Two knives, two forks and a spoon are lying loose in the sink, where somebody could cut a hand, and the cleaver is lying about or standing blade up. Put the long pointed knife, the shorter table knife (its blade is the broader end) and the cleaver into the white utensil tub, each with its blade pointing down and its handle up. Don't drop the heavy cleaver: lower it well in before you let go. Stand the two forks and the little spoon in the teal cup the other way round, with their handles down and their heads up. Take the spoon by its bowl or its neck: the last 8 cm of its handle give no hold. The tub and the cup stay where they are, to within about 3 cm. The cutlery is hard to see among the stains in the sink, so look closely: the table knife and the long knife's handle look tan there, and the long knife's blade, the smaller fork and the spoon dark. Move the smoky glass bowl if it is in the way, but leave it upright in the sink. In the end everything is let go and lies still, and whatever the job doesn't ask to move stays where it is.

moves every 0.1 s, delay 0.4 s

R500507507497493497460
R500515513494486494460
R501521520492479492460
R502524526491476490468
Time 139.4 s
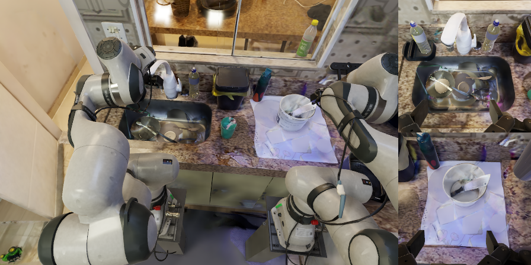C555 R623671411503590544600500494089e600619264 L444664428504585552600500491089e452620274

R503524530490474490478
R504522531490474490488
R505521532490474490500
R507521533490474490500
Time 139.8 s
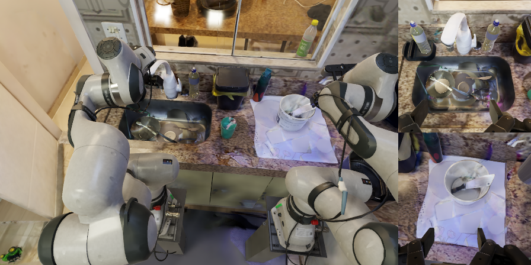C555 R622677414502592540599494509056e602614269 L444664428504585552600500491089e452620274

R507522533490474489500
R507522533491474489500
R507522533491474489500
R507523533491473490500
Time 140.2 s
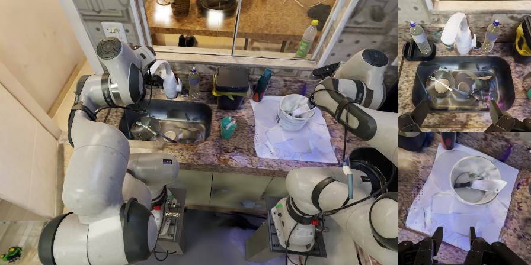C555 R622684419502594533594487531044e608606279 L444664428504585552600500491089e452620274

R507523534491473490500
R508523535491473490500
R508524535491474490500
R508524535491474490500
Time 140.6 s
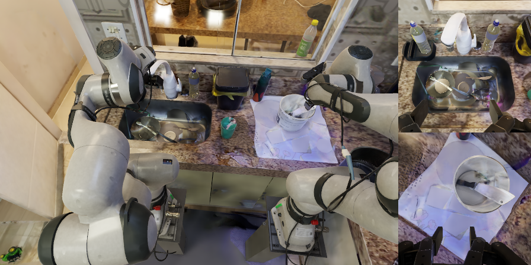C555 R622691426505597525582482555044e611598294 L444664428504585552600500491089e452620274

R508525536491473490500
R508525536492473490500
R509525536492473490500
R509525536492473490500
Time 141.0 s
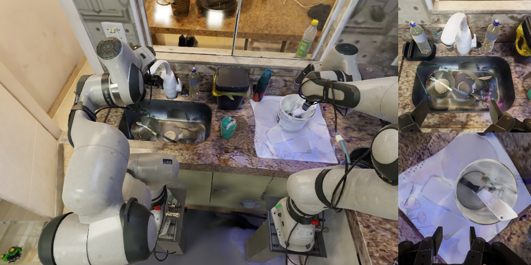C555 R623700434508598517560482578044e612593311 L444664428504585552600500491089e452620274

R509525536492473490500
R509525537492473490500
R509525537492473490500
R508524535492475491500
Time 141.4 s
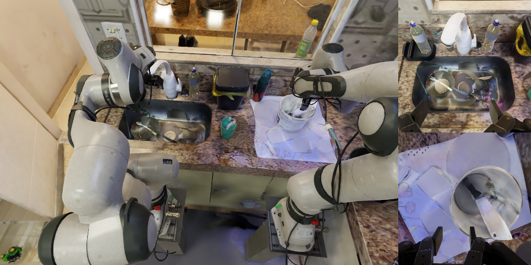C555 R624708441512599512539484591044e610592325 L444664428504585552600500491089e452620274

R508518530494481492500
R507514527495483493500
R507511524496485494500
R506508522497486495500
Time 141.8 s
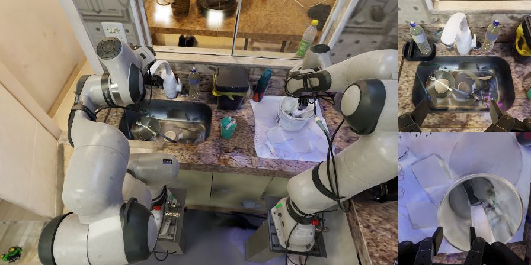C555 R624716448517598508513490599044e607593339 L444664428504585552600500491089e452620274

R505504518498490496500
R504503516499491497500
R503502515499492497500
R503503515499492497500
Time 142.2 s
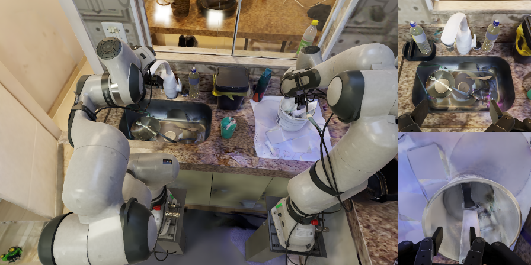C555 R625722453522598505497496600044e603595349 L444664428504585552600500491089e452620274

R503503515499492497500
R502504515499491497500
R502502514499493497500
R502500512500495497500
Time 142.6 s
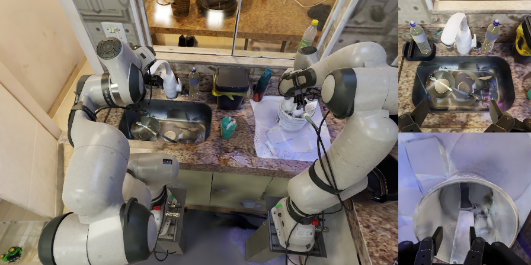C555 R626724456523597504489498599044e602596353 L444664428504585552600500491089e452620274

R502498510500497498500
R501496509501497498500
R501496508
R501495507
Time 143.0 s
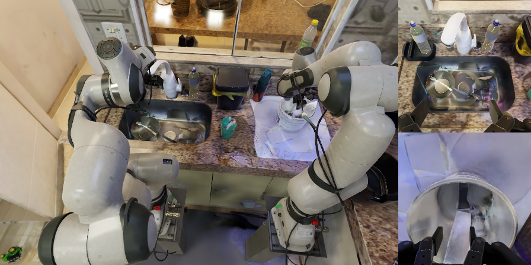C555 R626726458525597504483500598044e601597356 L444664428504585552600500491089e452620274

R500496506
R500498504
hold
hold
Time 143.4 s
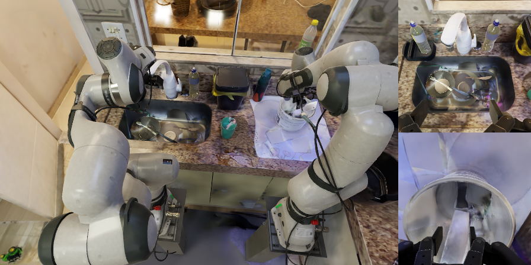C555 R627726459526597504481500598044e601598357 L444664428504585552600500491089e452620274

hold
hold
hold
hold
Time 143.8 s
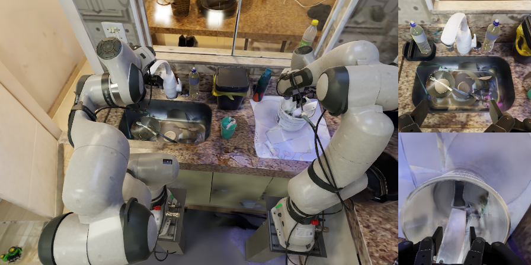C555 R626726460526596505480500598044e601598357 L444664428504585552600500491089e452620274

hold
R501511499
R501523499
R501538498
R501549497
R502545496
R502541495
R502535496500503501500
R501528496500504502500
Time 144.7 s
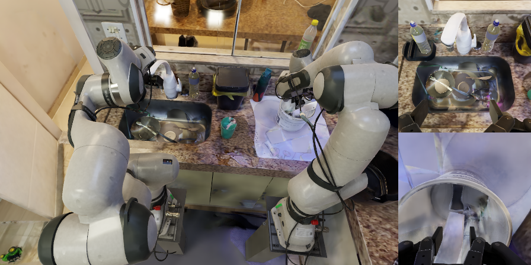C555 R626731461527596506478500598044e600599360 L444664428504585552600500491089e452620274

R500524496501504502500
R499519497501504502500
R498515497501504502500
R498511497501504502500
